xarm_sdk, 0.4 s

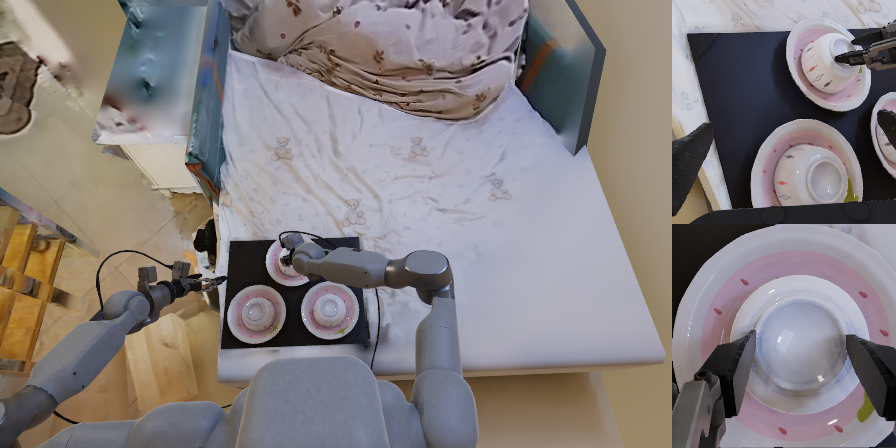R 544 103 85, 37 21 -90, 50 -87 0, 59. L 429 333 221, 47 -49 -74, -23 -87 43, 100. Camera 60 -20 1367, 43 -3 -90, -4 -100 1
right.set_servo_cartesian([544.0, 102.5, 85.2, 179.9, -25.3, 29.9])
right.set_gripper_position(504)
left.set_servo_cartesian([429.5, 333.4, 221.3, 149.9, -31.6, 2.0])
left.set_gripper_position(845)

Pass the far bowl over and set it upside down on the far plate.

right.set_servo_cartesian([543.1, 104.2, 82.6, 179.7, -25.0, 30.3])
right.set_gripper_position(627)
left.set_servo_cartesian([429.4, 333.3, 221.4, 149.8, -31.6, 2.1])
left.set_gripper_position(847)
